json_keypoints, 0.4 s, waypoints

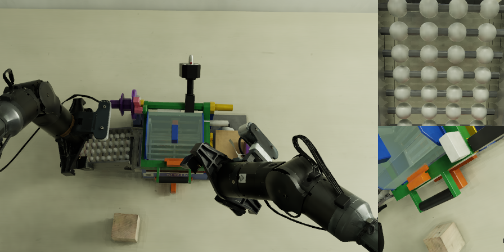R 213 -53 159, 26 50 -83, -50 -67 -55, 94. L 308 188 56, -3 -26 -96, -100 0 3, 80. Camera 3 2 849, 42 -3 -91, 0 -100 4
{"right": {"points": [181.9, -112.1, 258.3, 241.2, -14.5, 190.4, 184.7, -90.6, 127.3]}, "left": {"points": [310.7, 220.0, 171.4, 257.6, 188.5, 56.9, 357.7, 188.2, 54.3]}}

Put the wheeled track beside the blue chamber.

{"right": {"points": [184.4, -94.7, 258.2, 234.8, 8.0, 190.1, 216.1, -87.9, 129.1]}, "left": {"points": [314.6, 218.5, 172.7, 282.9, 187.5, 57.3, 342.5, 186.7, 56.5]}}
